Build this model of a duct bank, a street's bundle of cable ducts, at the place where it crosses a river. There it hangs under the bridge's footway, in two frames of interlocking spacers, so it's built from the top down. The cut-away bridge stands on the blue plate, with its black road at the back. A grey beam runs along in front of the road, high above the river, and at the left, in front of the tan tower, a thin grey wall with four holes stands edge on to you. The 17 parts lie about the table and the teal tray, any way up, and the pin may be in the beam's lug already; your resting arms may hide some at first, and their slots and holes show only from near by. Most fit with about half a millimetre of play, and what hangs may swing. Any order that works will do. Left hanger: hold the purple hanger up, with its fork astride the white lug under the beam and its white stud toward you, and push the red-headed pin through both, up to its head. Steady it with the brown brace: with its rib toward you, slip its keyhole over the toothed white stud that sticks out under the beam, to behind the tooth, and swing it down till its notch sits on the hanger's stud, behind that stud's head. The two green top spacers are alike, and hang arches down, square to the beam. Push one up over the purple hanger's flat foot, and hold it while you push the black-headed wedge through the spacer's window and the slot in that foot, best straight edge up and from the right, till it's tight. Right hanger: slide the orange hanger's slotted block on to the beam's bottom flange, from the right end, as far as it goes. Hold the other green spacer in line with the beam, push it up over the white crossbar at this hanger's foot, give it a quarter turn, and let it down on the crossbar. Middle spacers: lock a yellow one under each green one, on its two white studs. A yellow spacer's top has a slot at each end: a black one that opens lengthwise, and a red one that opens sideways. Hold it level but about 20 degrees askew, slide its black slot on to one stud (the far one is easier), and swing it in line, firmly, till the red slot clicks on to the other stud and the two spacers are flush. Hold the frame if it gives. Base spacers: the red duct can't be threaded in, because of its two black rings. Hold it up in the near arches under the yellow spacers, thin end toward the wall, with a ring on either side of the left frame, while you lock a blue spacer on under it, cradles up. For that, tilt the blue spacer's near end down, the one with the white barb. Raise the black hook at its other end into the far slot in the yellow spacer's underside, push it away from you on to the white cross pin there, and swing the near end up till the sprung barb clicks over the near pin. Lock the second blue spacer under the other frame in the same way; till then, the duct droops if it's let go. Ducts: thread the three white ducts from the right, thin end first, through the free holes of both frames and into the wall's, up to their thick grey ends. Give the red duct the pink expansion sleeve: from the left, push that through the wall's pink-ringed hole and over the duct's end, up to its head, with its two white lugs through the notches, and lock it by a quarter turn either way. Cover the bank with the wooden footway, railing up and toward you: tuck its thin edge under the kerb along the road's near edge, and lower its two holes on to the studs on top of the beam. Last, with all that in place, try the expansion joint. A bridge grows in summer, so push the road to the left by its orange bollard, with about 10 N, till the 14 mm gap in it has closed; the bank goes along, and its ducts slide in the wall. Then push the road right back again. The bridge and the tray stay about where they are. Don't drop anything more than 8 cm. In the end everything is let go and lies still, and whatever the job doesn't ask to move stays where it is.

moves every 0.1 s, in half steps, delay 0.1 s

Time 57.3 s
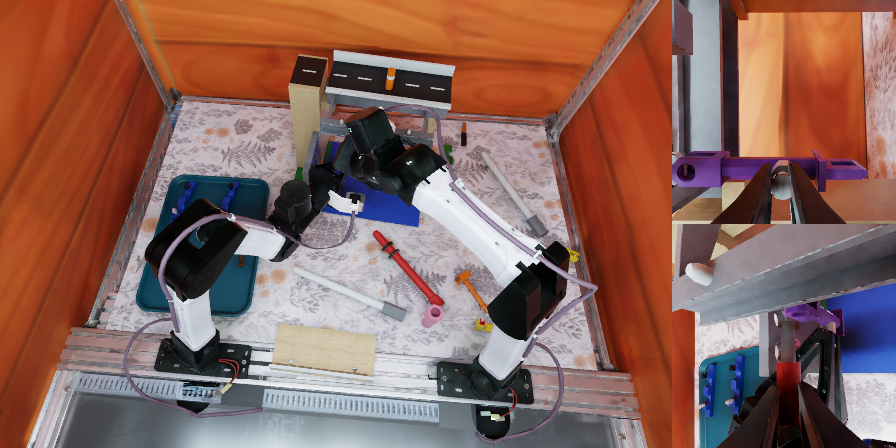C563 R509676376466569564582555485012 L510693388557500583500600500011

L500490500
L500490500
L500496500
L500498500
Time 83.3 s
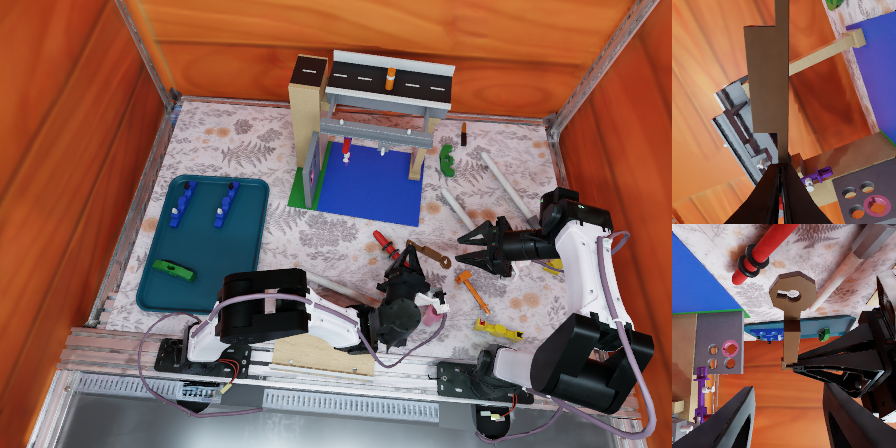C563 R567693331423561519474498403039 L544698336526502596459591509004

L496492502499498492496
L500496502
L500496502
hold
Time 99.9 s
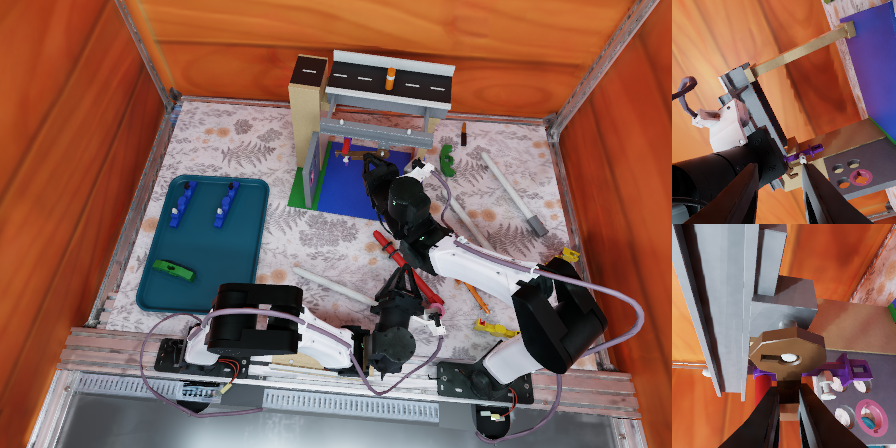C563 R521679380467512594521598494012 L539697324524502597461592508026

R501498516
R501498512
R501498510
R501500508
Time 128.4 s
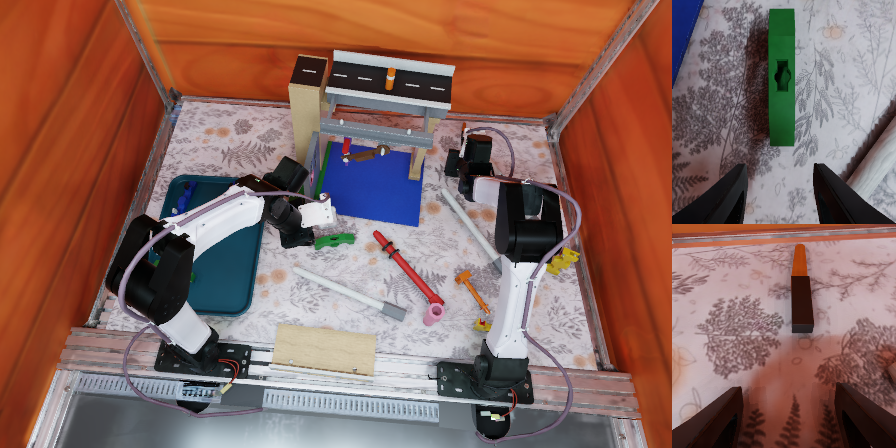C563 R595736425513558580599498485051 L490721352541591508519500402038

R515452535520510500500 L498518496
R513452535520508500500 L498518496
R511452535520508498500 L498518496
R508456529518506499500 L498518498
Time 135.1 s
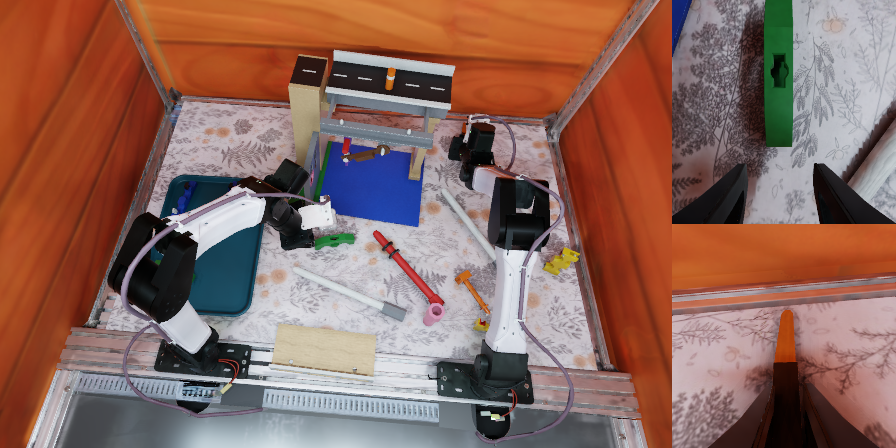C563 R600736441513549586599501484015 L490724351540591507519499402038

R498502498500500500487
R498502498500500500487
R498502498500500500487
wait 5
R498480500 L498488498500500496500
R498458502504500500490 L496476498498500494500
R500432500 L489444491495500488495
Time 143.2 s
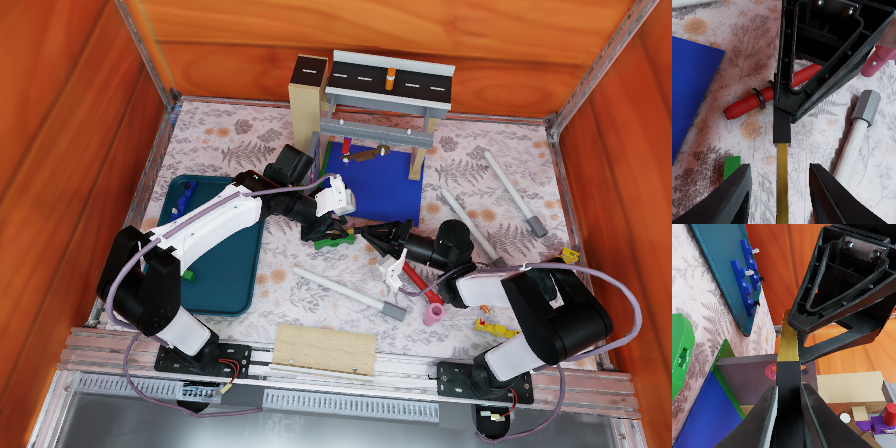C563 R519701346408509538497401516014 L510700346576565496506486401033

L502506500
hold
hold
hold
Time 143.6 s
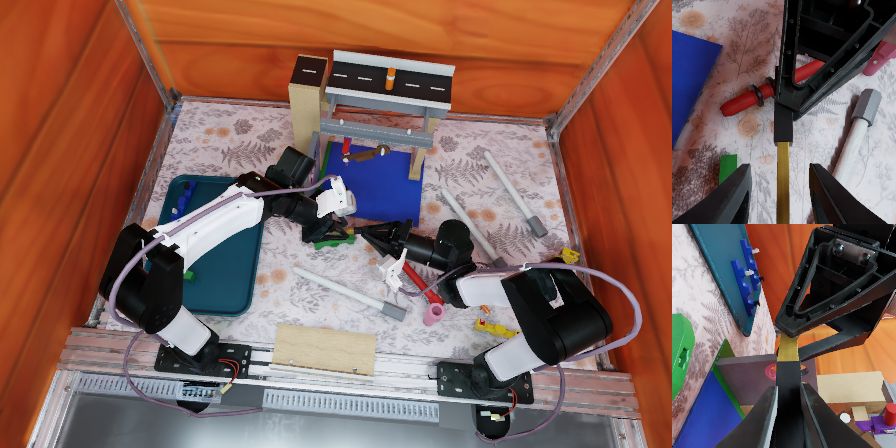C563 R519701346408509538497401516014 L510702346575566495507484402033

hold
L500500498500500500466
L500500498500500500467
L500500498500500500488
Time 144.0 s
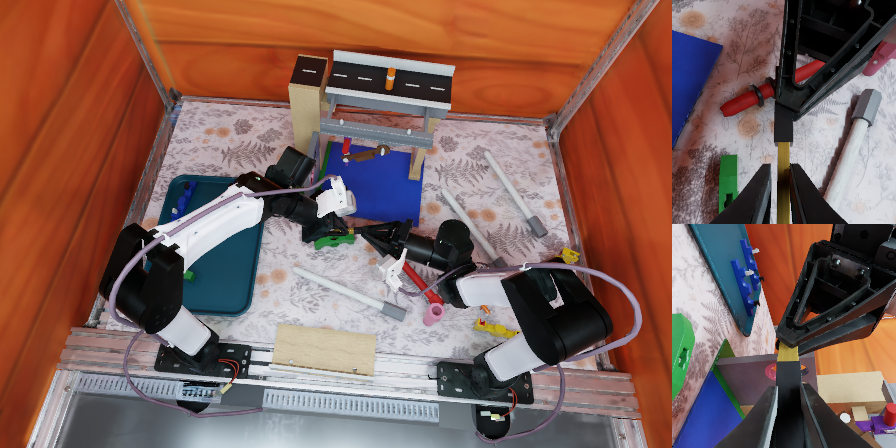C563 R519701346408509538497401516014 L510702346575566495507484402012

L500500500500500500495
L500500498500500500495
L500500498500500500495
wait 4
R500510498498496500524
R502520496496494498524
R502518498496496498519
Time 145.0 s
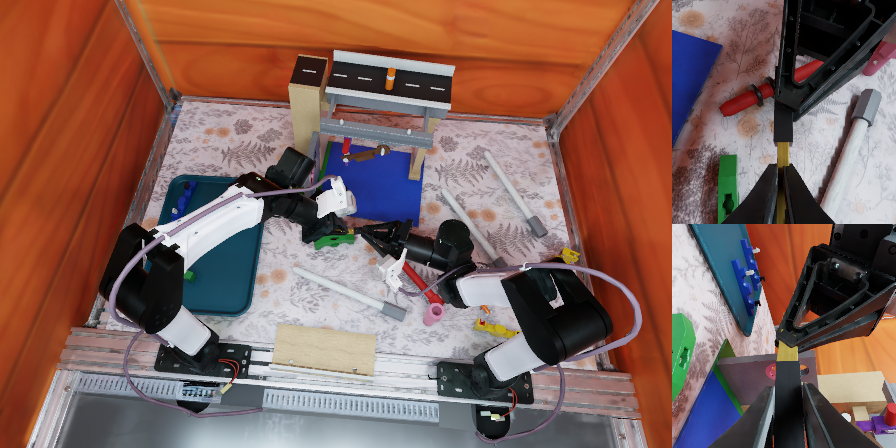C563 R519701346408509538497401517027 L511702345575566495507484402006

R502516496496496498500 L498496504
R500510496 L498496506
R500510496 L498494504
R511502491500496500500 L498496504
R521494486502496502500 L498494504
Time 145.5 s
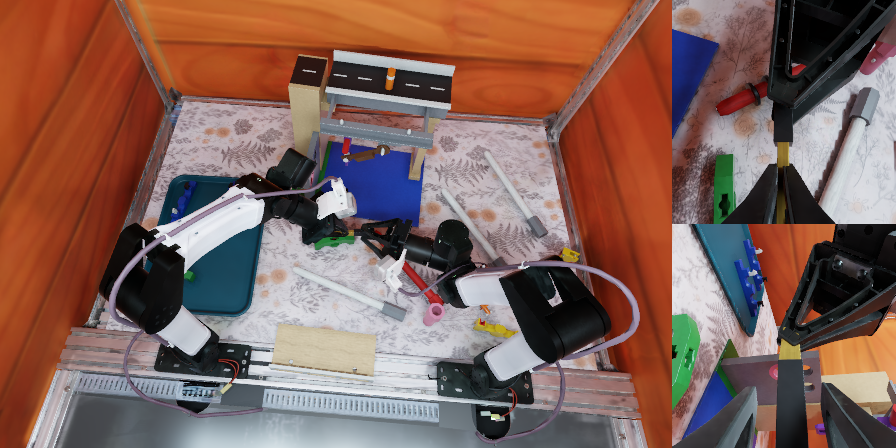C563 R519702346408510537496402517036 L511703345575566494507483402006

R542492478 L504490498494502500495
R560492467 L509486491484504501495
R565488461494506498500 L515490487474504506495
R561490457486514497500 L517498485465502509495
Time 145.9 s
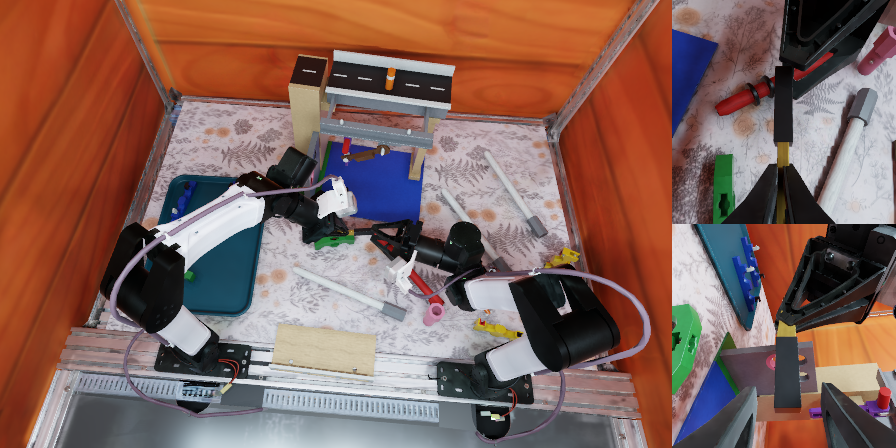C563 R526700345408508539498401516036 L511702345575566493507482402006

R543506442469526492500 L511506481469502509495
R535530433455536488500 L506506477476502506495
R503564442449540484500 L502500480484502503495
R474592454446540480500 L505496486490502501495
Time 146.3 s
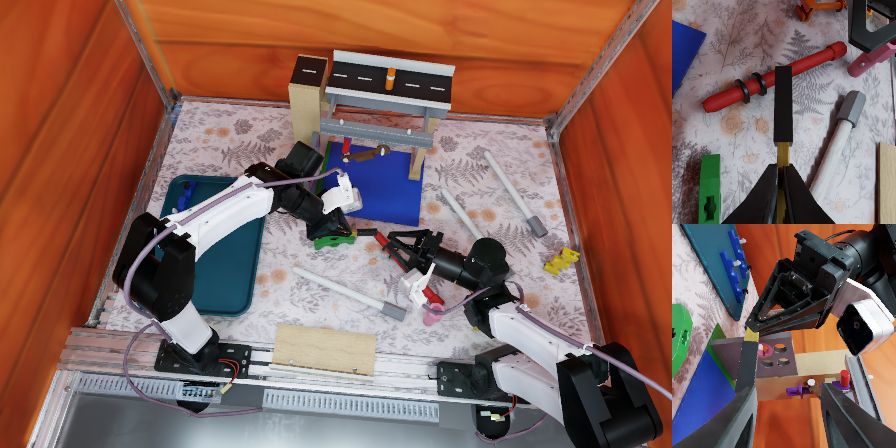C563 R531691335412507547500401516036 L512703345572568486508472404006

R454624456449546470500 L505494490492502499495
R454630448459554463500 L505494492492504499495
R475590458477568468500 L504496494494502498495
R501544482496580474500 L504498496
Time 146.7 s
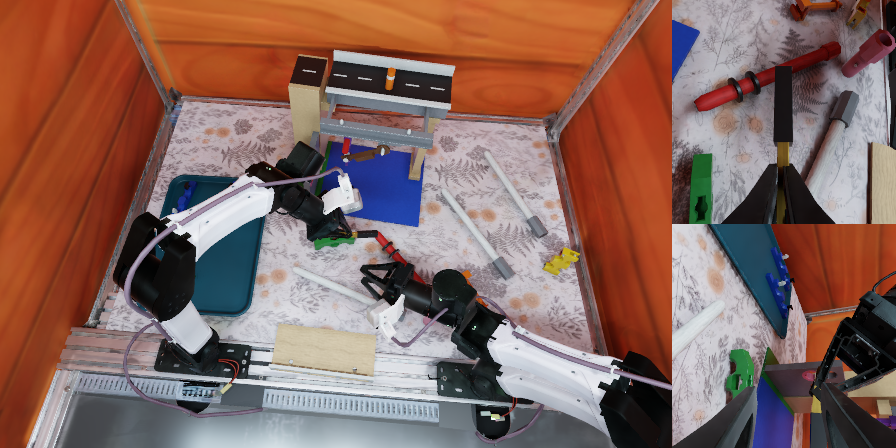C563 R518701321415524548491406532036 L512702344572567485508470405006

R533508535505596482500 L500502496
R548476572509602487500 L500502496
R560456601513606491500
R573454608513606489500
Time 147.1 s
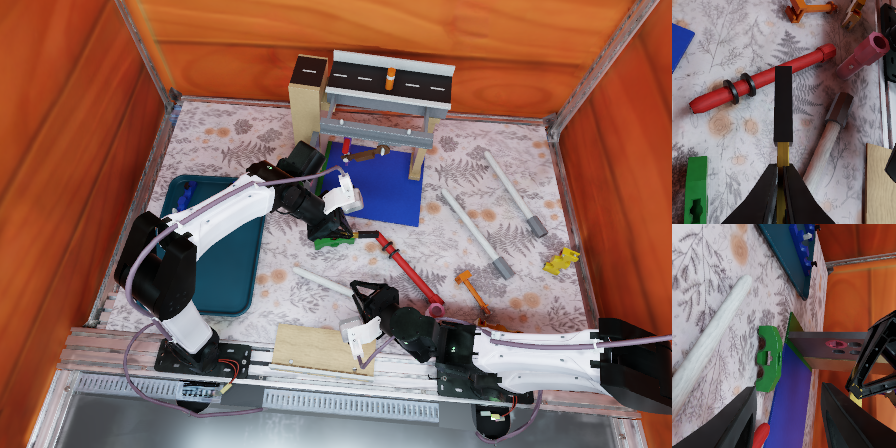C563 R515707318441536572489408537036 L513702343573567483507468406006

R571462589515592489500
R570466571515578489500
R564476549513560489500 L498510504502500502495
R555480536511546491500 L497516508504498504495
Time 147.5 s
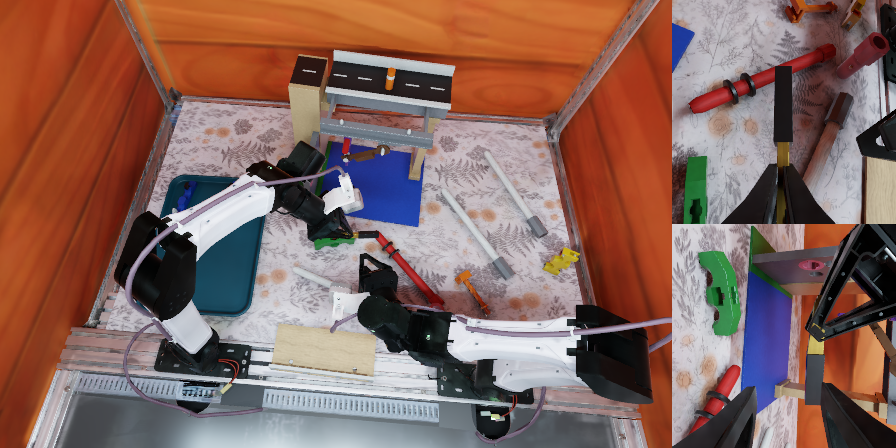C563 R520701330474534591499406534036 L513702343573567483507468406006

R542486523509532493500 L497516508504498504495
R531490516508522495500 L497516508504498504495
R523492512506518496500 L497514508506498504495
R519492511504514498500 L497514508506498504495
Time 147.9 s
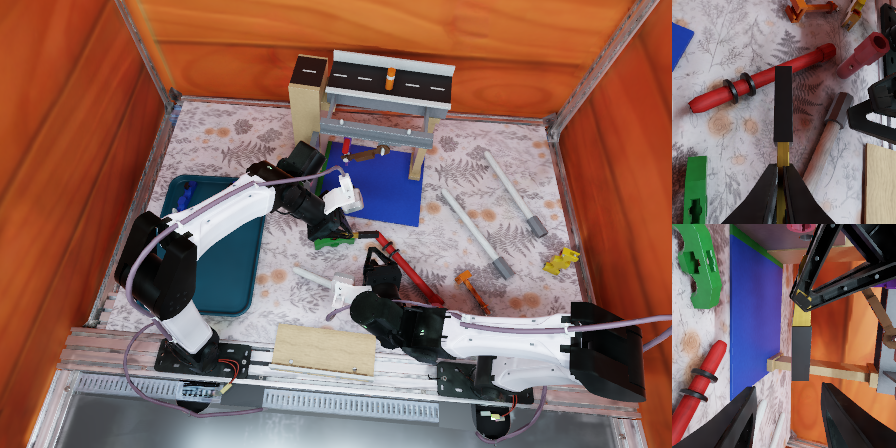C563 R524700332486531594500405532036 L513702343572567483507468406006

R517492511504512498500 L497514508506498504495
R515492511504512498500 L497514508506498504495
R513492509504510498500 L497514508504498504495
R508494505502506500500 L496510506
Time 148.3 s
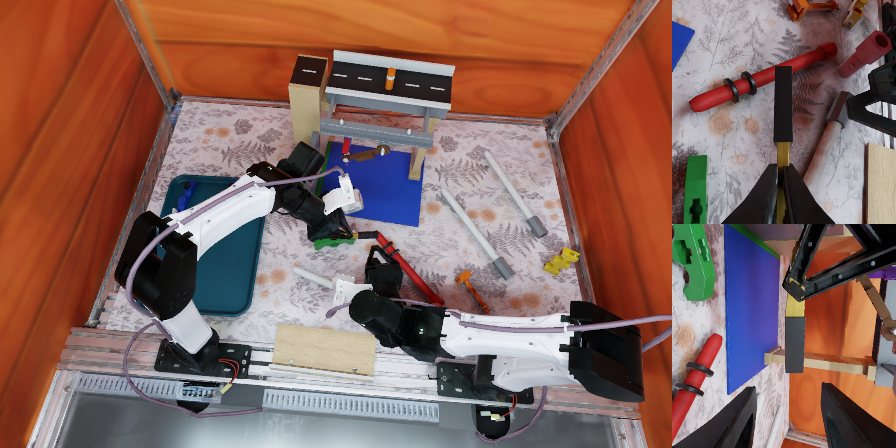C563 R525699333489531595500405531036 L513702343572567483507468406006

R506498502 L498506506
L498504504
hold
hold
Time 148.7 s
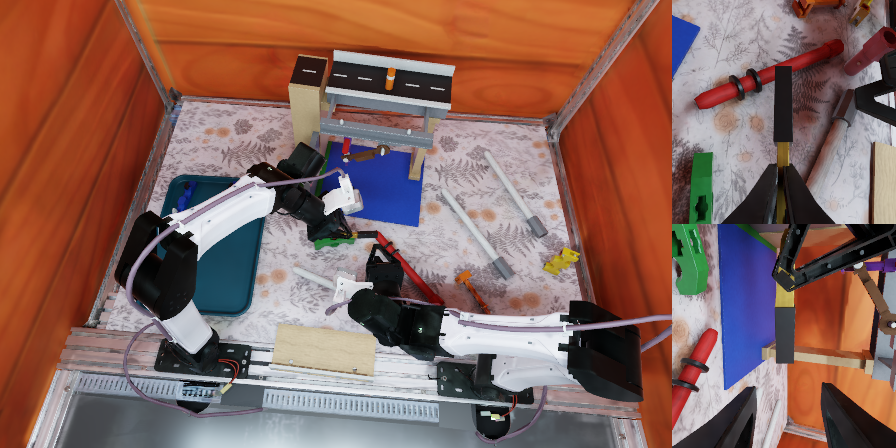C563 R526699333492530595501405530036 L513703344572568485509470405006

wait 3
R492500503500498504500
R485500507499498508500
R483502513499500508500
R482506520499502508500
R480506524497502508500
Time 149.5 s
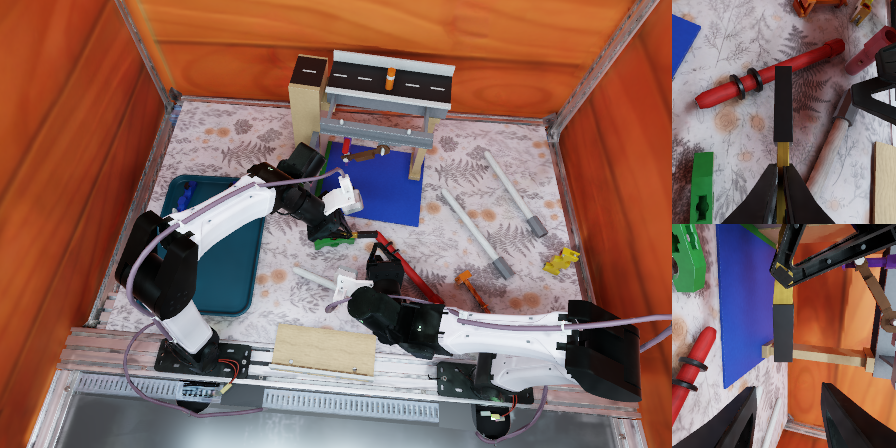C563 R527699334493530595501405530036 L513704344571568485509470405006

R478506524497502510500
R478506524497502510500
R476508522497502510500
R478508520499498508500
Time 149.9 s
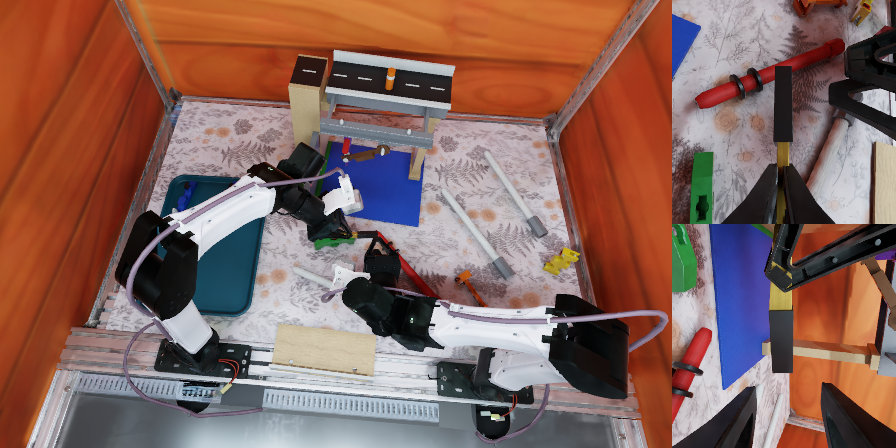C563 R527700339498530595502405530036 L513704344571568485509470405006

R478506520498496506500
R483514517498494504500
R487520513496492500500
R487520509496492500500
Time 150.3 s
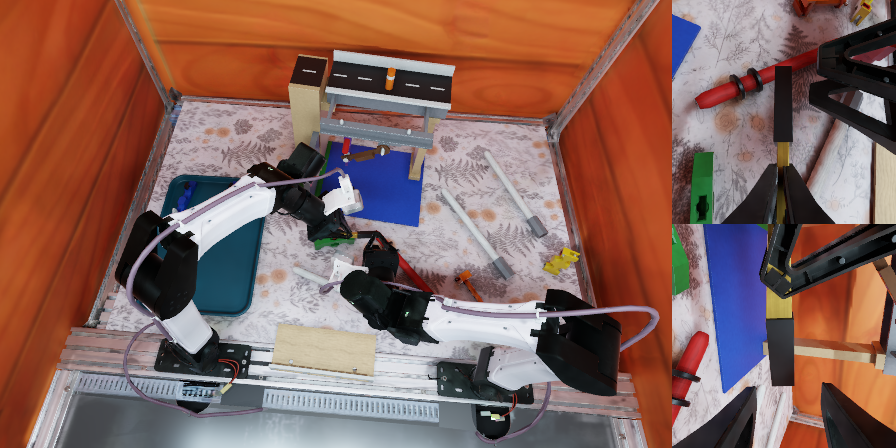C563 R527701341500531595504405531036 L513704344571568485509470405006

R489518509498492498500
R489518511498492498500
R489518509498492498500
R489516509498492498500
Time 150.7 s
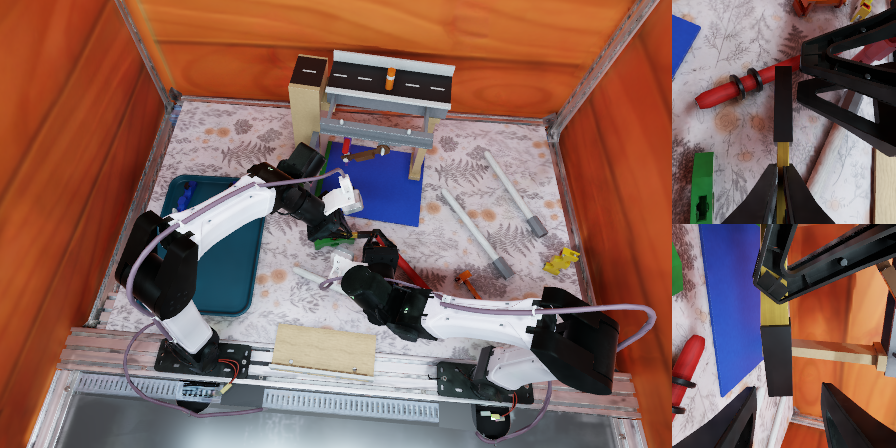C563 R527701344500530595505405530036 L513704344571568485509470405006

R489516511498494498500
R489518509498494496500
R489516507498494498500
R487510507498494498500
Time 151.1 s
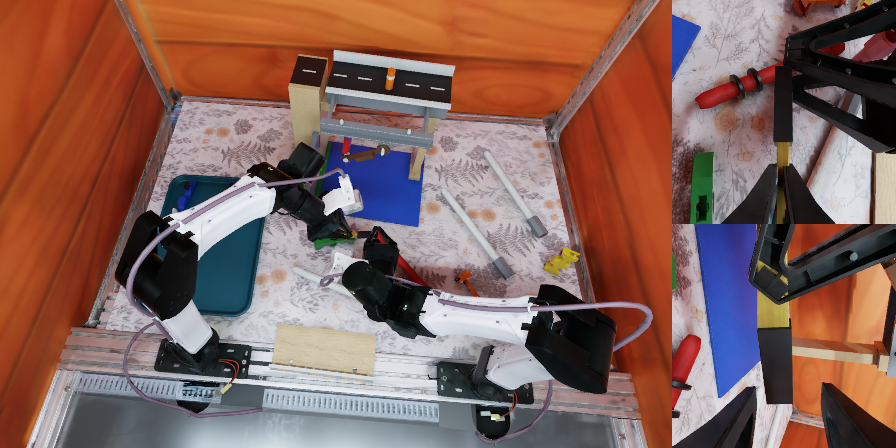C563 R527702345502530595504405530036 L513704344571568485509470405006

R486508505498494500500
R484508503498492500500
R482506501498492500500
R482506501498492500500
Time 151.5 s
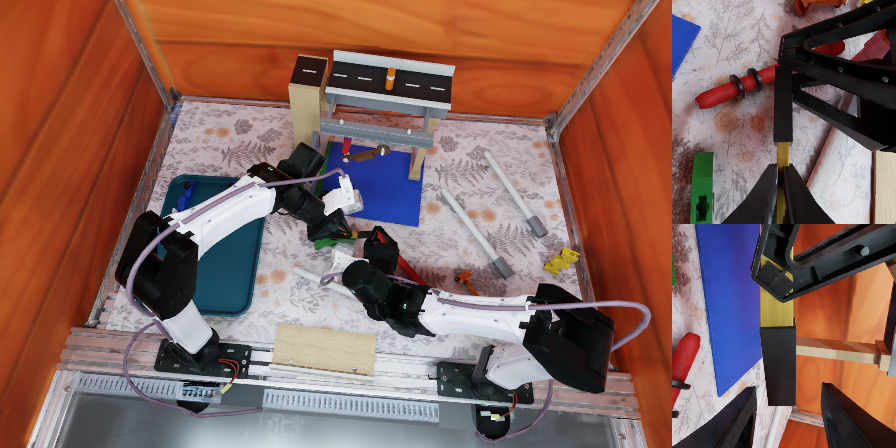C563 R528703346502531595504405530036 L513704344571568485509470405006

R482506501498492500500
R482506501498492502500
R484504501500492502500
R490502501
R494500500
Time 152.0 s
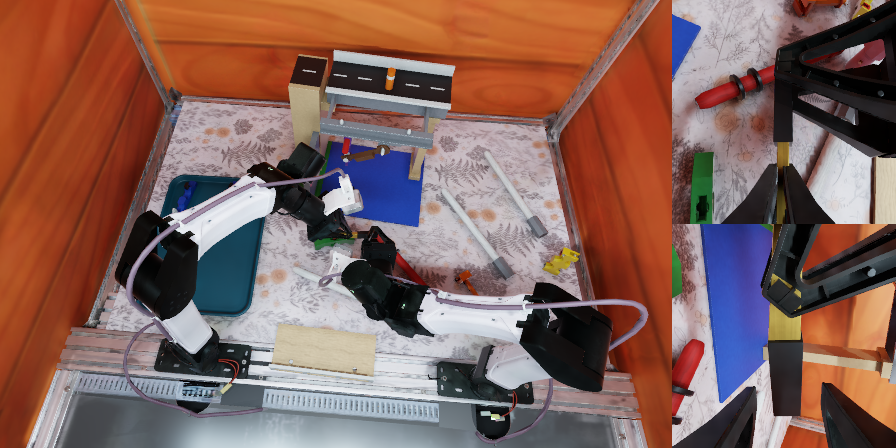C563 R526703346500531595503405531036 L513704344571568485509470405006

R500504500
R504506500
R506508498
R506508498
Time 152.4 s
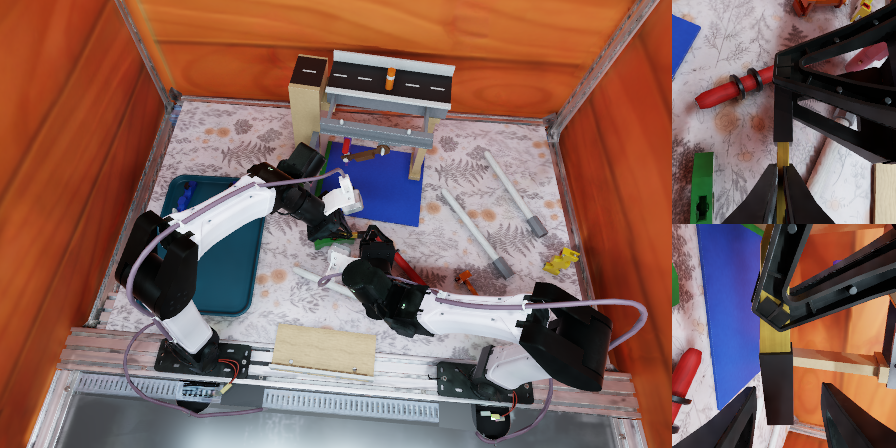C563 R525702346498530595504405530036 L513704344571568485509470405006

R506508498
R506508498
R506508498
R506506498
R504504500
hold
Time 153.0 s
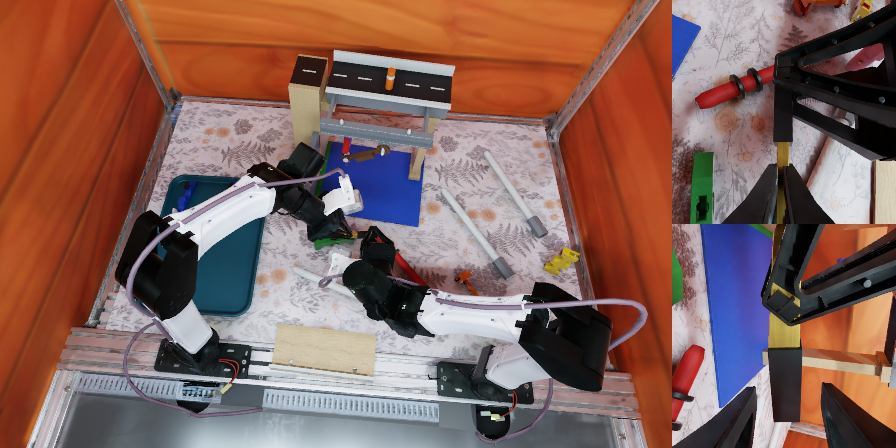C563 R525703346498531595503405531036 L513704344571568485509470405006

hold
hold
R500500500500502500463
R500500500500502500463
R500498500500502500485
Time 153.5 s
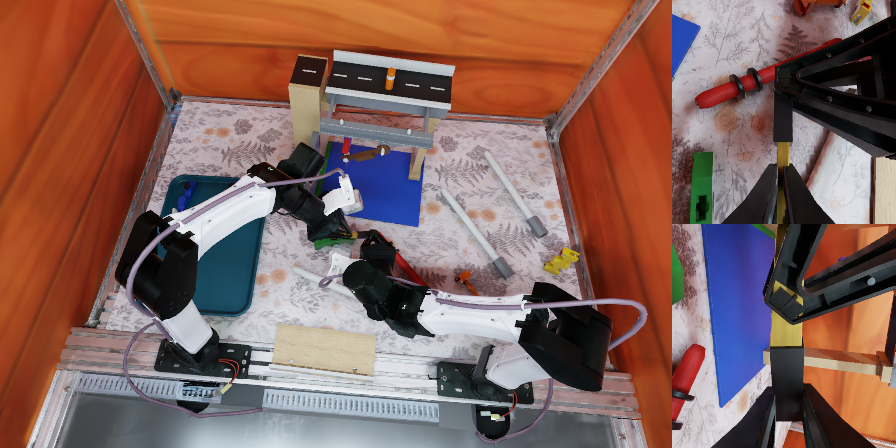C563 R525703346498531595503405531015 L513704344571568485509470405006

R500498500500502500487
R500498500500502500487
R500498500500502500487
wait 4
R500496500
R500496500
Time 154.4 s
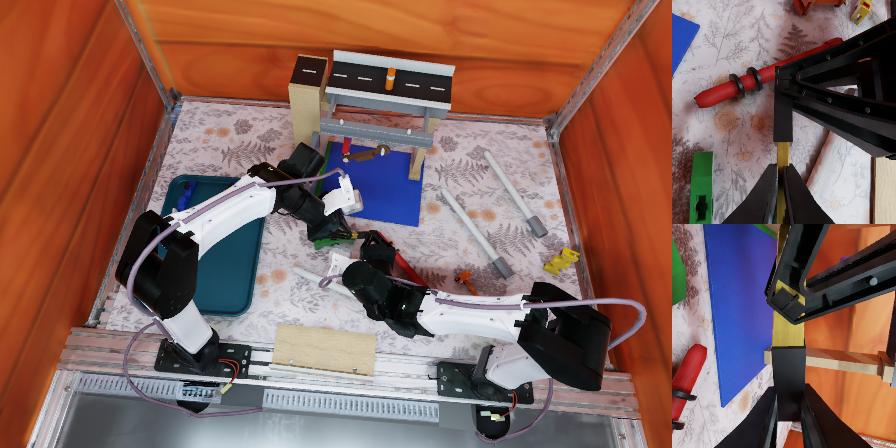C563 R525704346498531595503405531014 L512704344571568484509469405006

R500496502
R500496502
R500496502
R500496502
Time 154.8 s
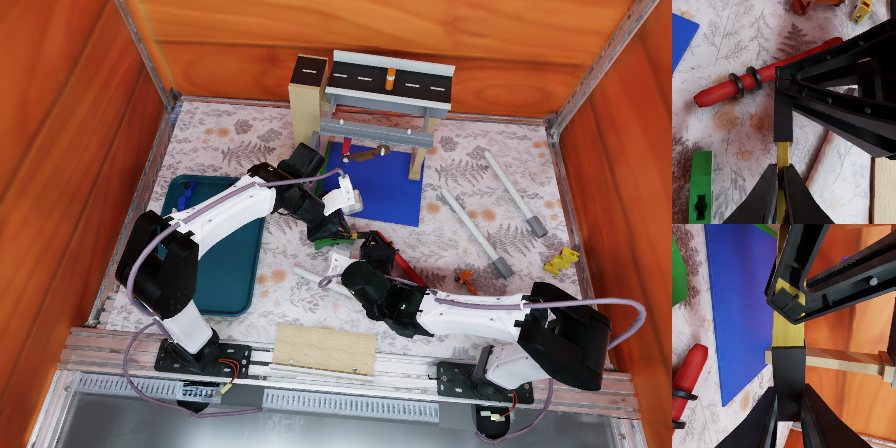C563 R525704346499531595503405532014 L512704344571568484509469405005

R500496502
R500496502
R500496502
R500496502
R500496502
R500496500
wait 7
R494498496500496500524
R485500493498492502524
R485500493498492502519
R485504493498492502500
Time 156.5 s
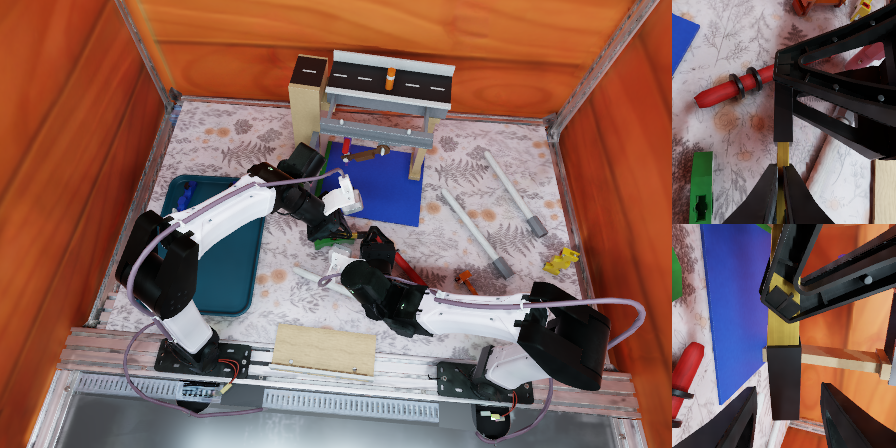C563 R526703346500531595503405531036 L512704344571568484509469405005

R488504495496492502500
R488504495496492502500
R495498486498494502500
R502492478498498500500
R501478458500498502500 L490488497504502498495
R495464440500498506500 L478476496508504497495
R499480440495494510500 L467484513510506499495
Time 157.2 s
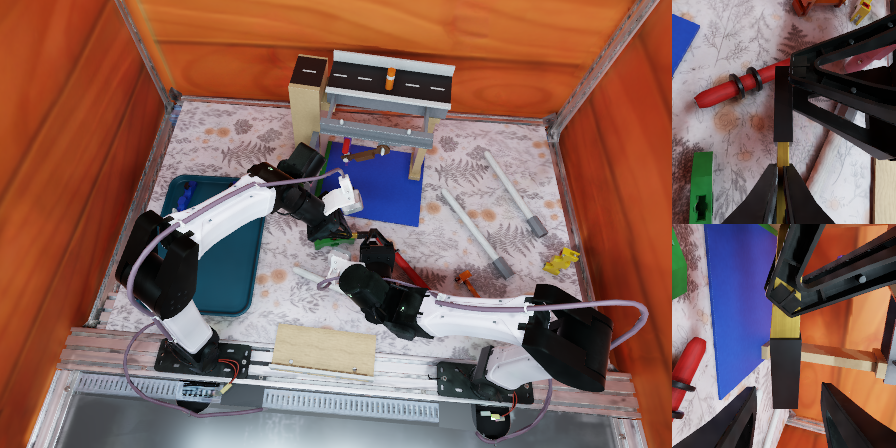C563 R525703344500531595501405531036 L512704344571568484509469405006

R510508447487492509500 L458496531512508501495
R521542490481482516500 L462514571520506502495
R524564522478472524500 L472526597528506504495
R523566542484450531500 L484532576520506504495
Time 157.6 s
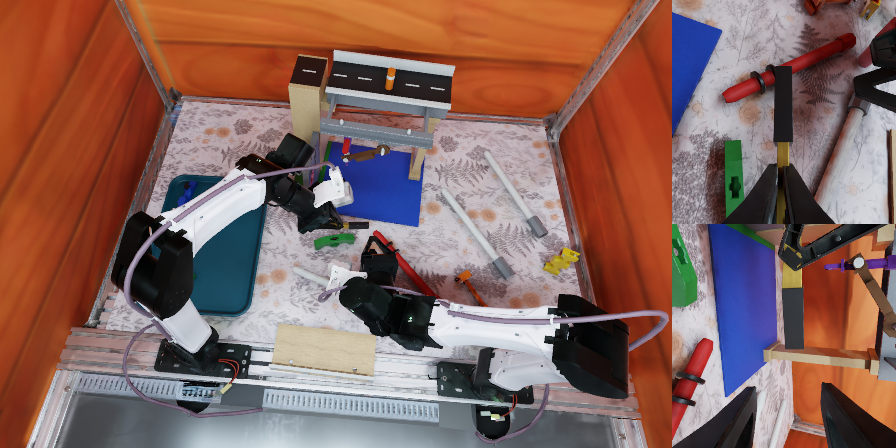C563 R526700338494533594506406533036 L507702350572569489507478403006

R510544547495430539500 L490528545512504505495
R479518536505412542500 L494514523510504503495
R452496522516402543500 L497508518508502503495
R433476513520394543500 L497508518506500504495
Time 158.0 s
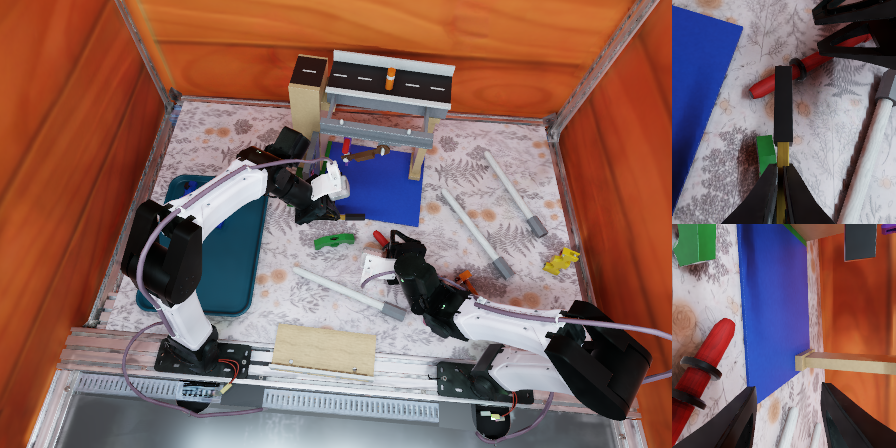C563 R538712349476539589511410542036 L506704356571570491504483402006

R432472506521388540500 L497508518
R453472484521388538500 L495510516
R471472460523386538500 L495512514
R479466441527392534500 L495510510
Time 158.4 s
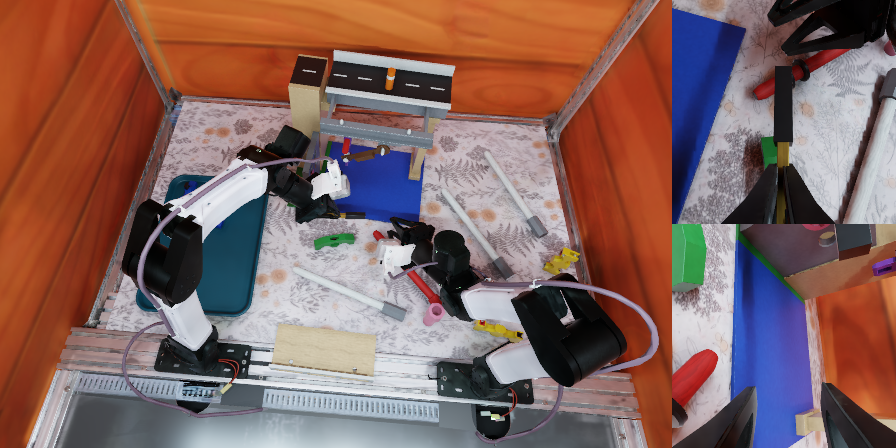C563 R538715358442531576511411544036 L506704357571570492504485401006

R480460429530396530500 L499506508
R449438442544398523500 L500500506
R421418460554400520500
R419426468551416514500 L501498492496500498495
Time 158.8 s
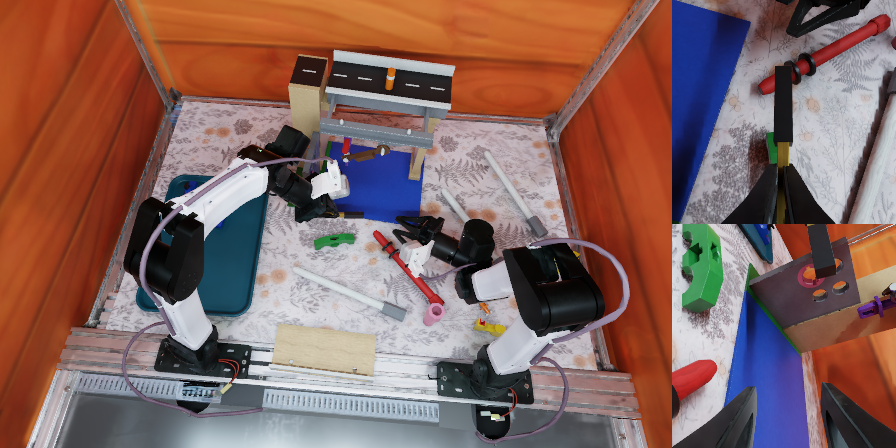C563 R540714357419518556509410542036 L505705358570571492505485401006

R435448463541432509500 L501500482490500499495
R456478449522450504500 L501500484490500499495
R472494450510464501500 L501500484490500499495
R482504453504472500500 L501500484490500499495
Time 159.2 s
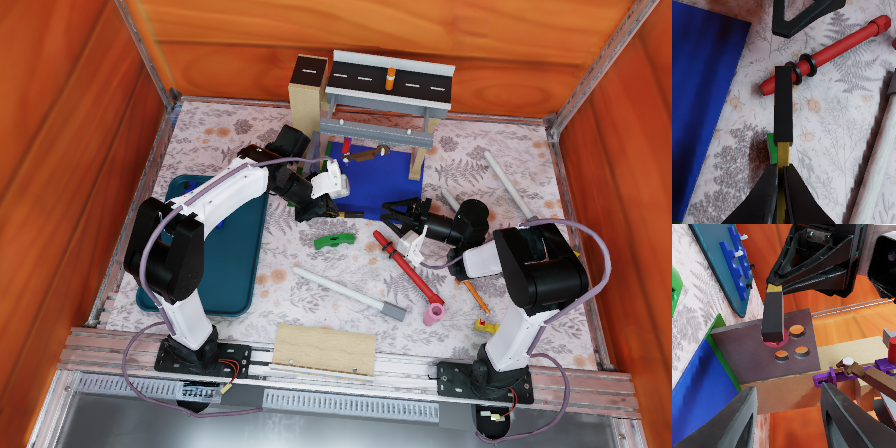C563 R530703360405503532505402521036 L506705358570571493505485401006

R485506459502478500500 L501500484490500499495
R487506461500480500500 L501500484490500499495
R487506465500480500500 L501500484490500499495
R489508469500482500500 L501500486490500499495
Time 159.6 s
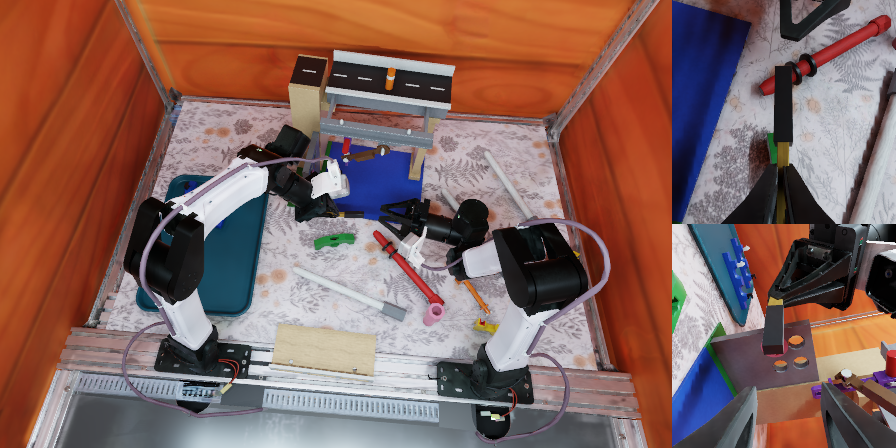C563 R529703358404502528504402520036 L506705358570571493505485401006

R494508474498488500500 L501498486492500499495
R497508482498492500500 L501498490494502498495
R499506490 L502500494
R500508494
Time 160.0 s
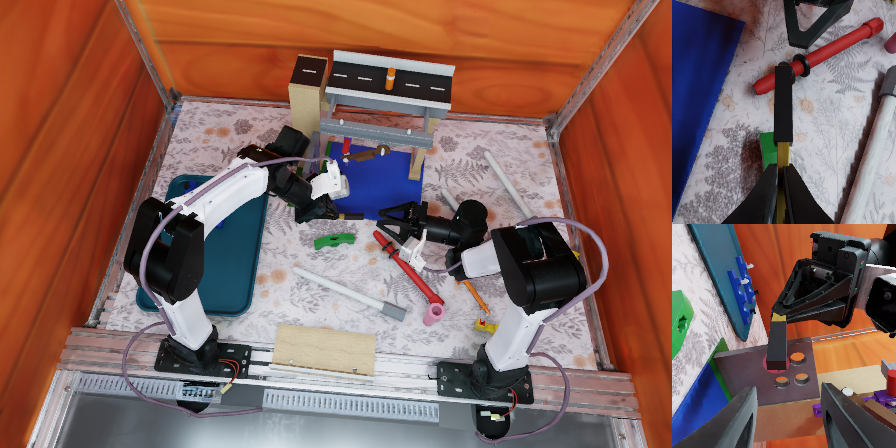C563 R528703355402501522503402518036 L506705356570570490504482402006

R502508496
R502506498
R502504500
hold
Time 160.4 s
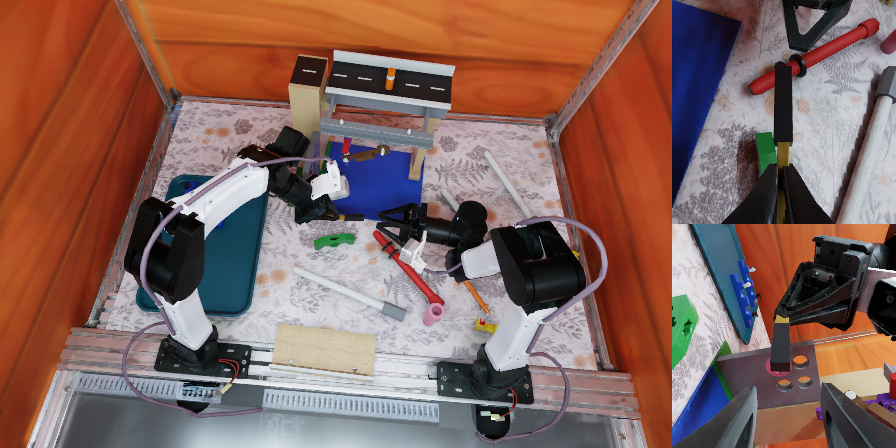C563 R528703354402502521502402519036 L506705356570570489504481402006

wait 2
R493504509496504500500
R485506517494506502500
R467508519494504502500
R460504523496502504500
R462492529502502506500
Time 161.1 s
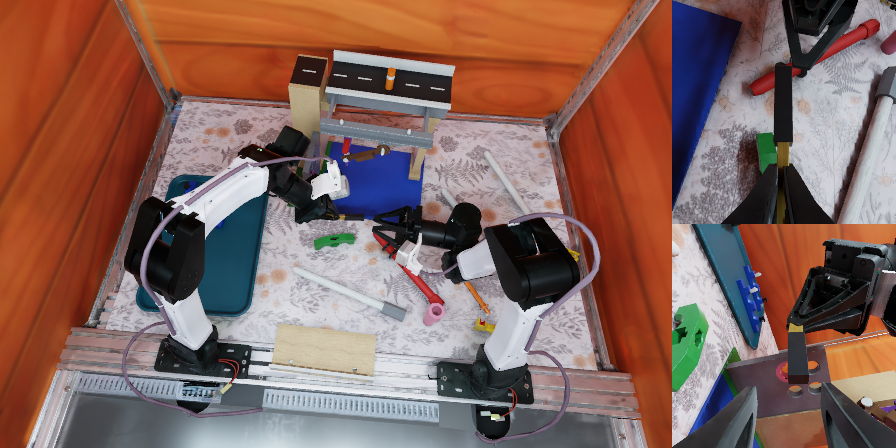C563 R525706353402503519502403524036 L506705356571570489504481402006

R469484533506504505500
R475482532506506504500
R476482528504506504500
R474482526504506504500
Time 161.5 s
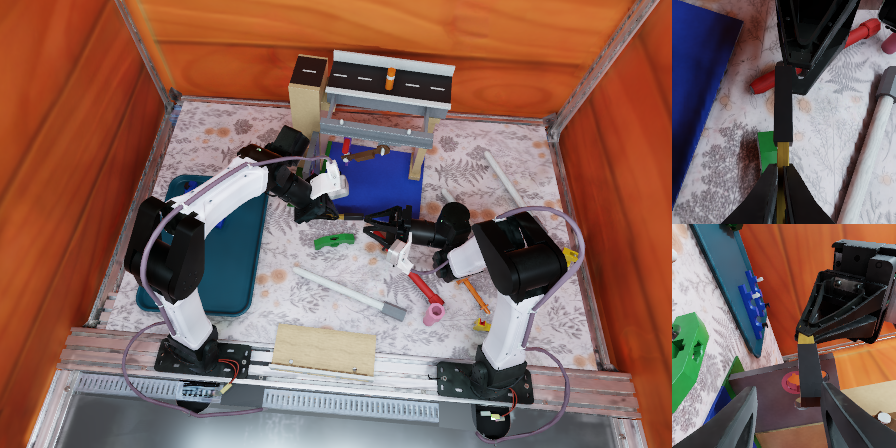C563 R521708354402502518502403525036 L505705356570570489505480402006

R474482524504504502500
R472480522506504504500 L506498496
R470476521508502503500 L508498495
R469476519510500503500 L508498495
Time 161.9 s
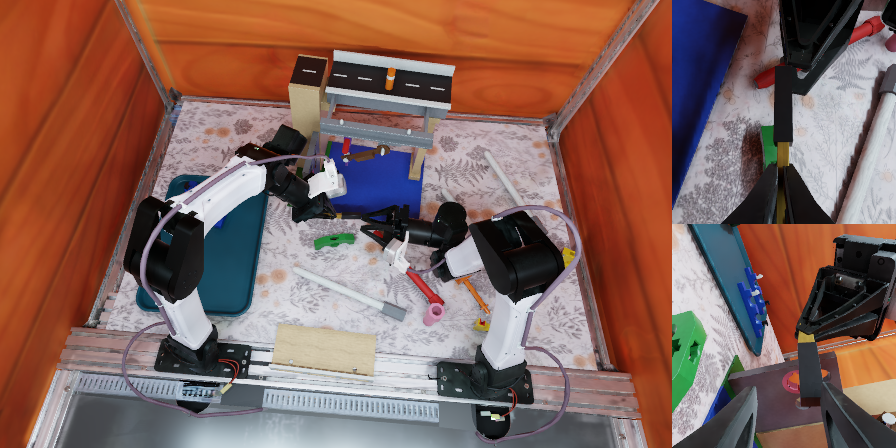C563 R519708355402503519502403525036 L504706357570571490507480402006

R471474518510500503500 L511496493
R473472516510500503500 L513494491502504496495
R475472514510500503500 L515494491502504496495
R477472514510498503500 L515494491502504496495
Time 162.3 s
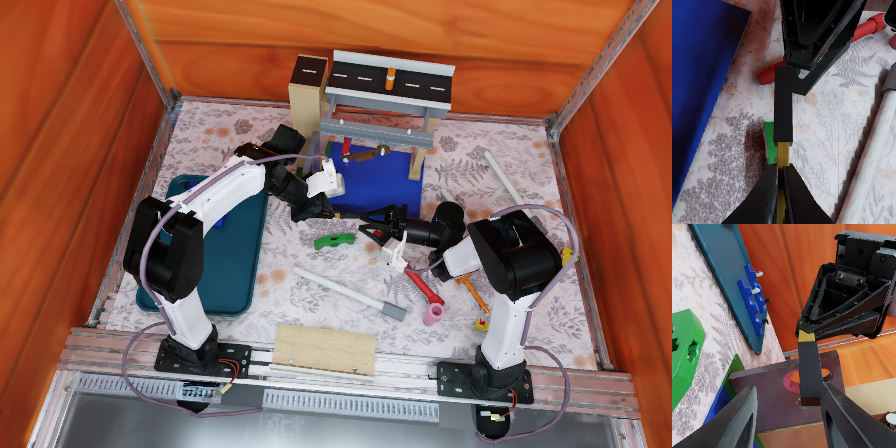C563 R518709356402503520503403526036 L503706358569572491508480402006

R477472514510498503500 L515494491502506494495
R477470514510498503500 L515494491502506494495
R477470514510498503500 L515494489502506494495
R477472514510498503500 L517494489502506494495
R486464503514496505500 L517494489502506494495
R496456494519494507500 L515494489502506494495
R507458491517494507500 L517494489502506494495
R519460490516494505500 L517494489502506494495
R529464492514496505500 L515494489502506494495
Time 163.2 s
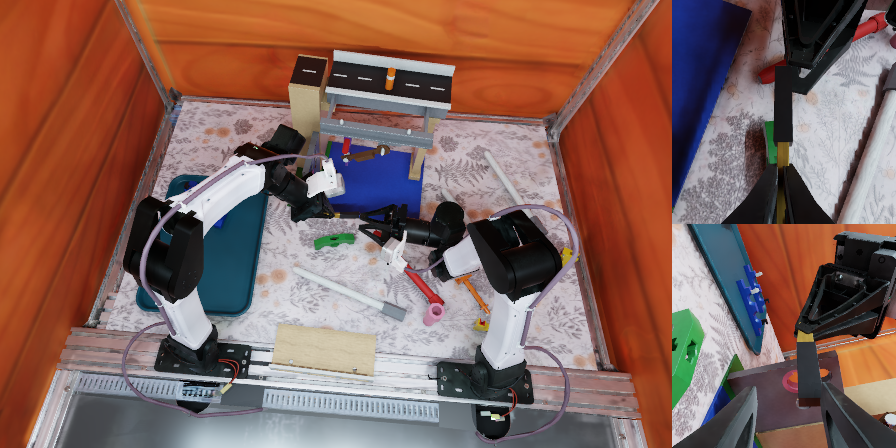C563 R519708355402502519503403525036 L503706357569572491507480402006

R532468493512496503500 L511494493502504496495
R528468498512498503500 L506496498
R526472502508500503500
R524474500508502501500 L495500506
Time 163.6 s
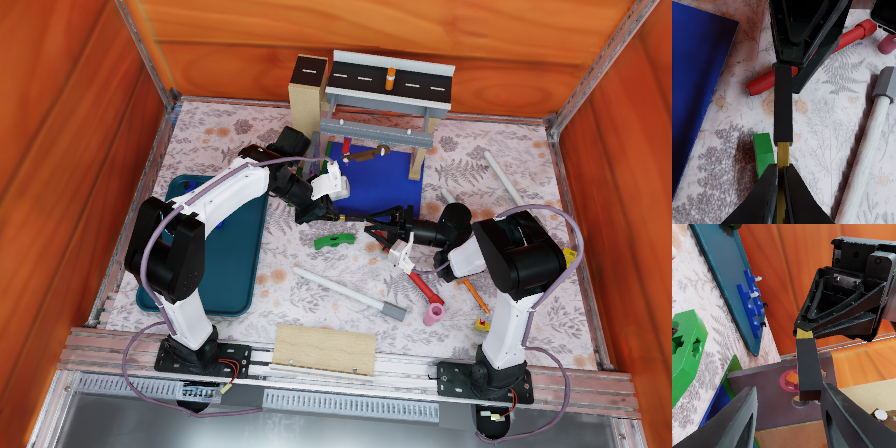C563 R522708354402501518503403524036 L506705355570570488504480402006

R526476502508502501500 L491504507
R526476502508502501500 L492504505
R525478506506502502500 L492504503
R525480506506502502500 L494504502
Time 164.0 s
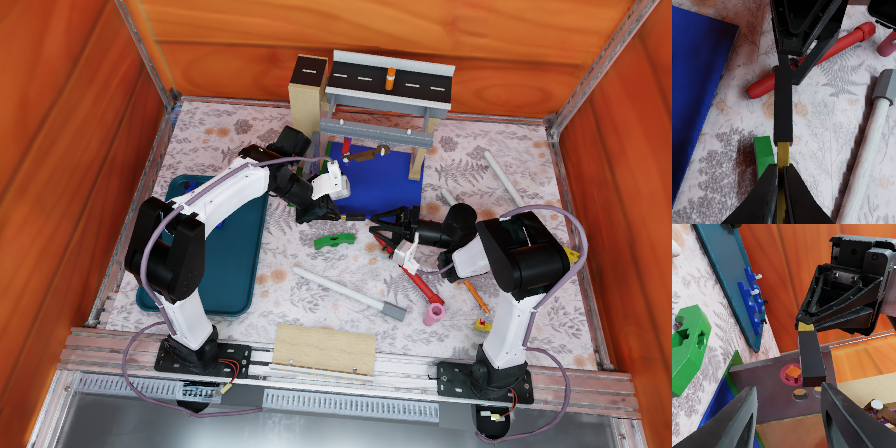C563 R525708354402501518503403524036 L506705356571569488503480402006

R518478505506502502500 L494504502
R514478503506502502500 L494504502
R510478501506500502500 L494504502
R508476503506500502500 L494504502
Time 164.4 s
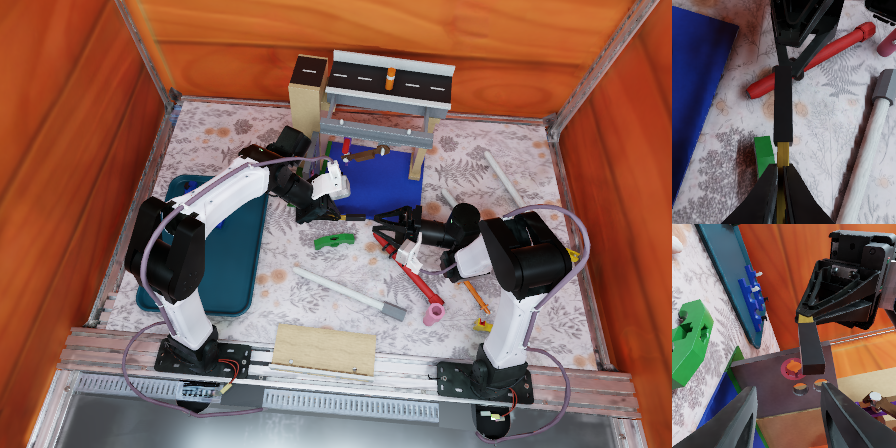C563 R526708355402502519503403524036 L506705356571569488503480402006

R508476503506500502500 L494504502
R508476505506502502500 L494504500
R508480503506502502500 L496502500
R504488504
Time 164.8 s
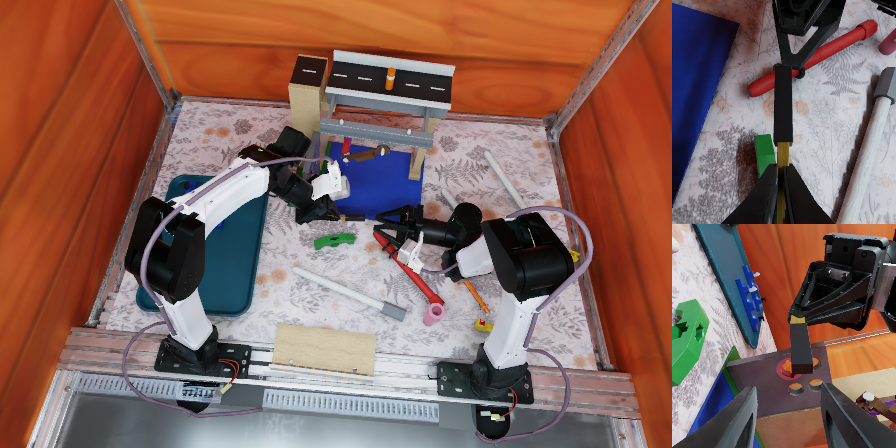C563 R527706355402501519503403522036 L506705356571570489504481402006

R502496502
hold
hold
R495504510496502500500
R488510519492506499500
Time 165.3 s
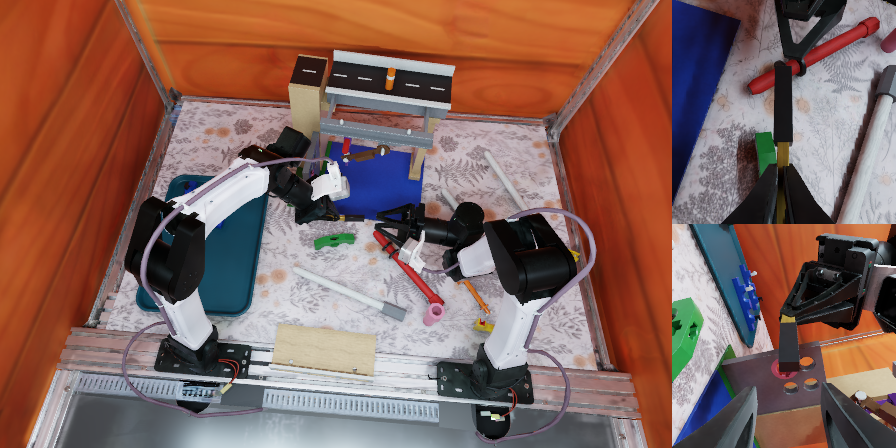C563 R527705355402500519504402522036 L506706356570570489504481402006

R488510519492506499500
R481508516494504500500
R477504516
R475504514498504500500
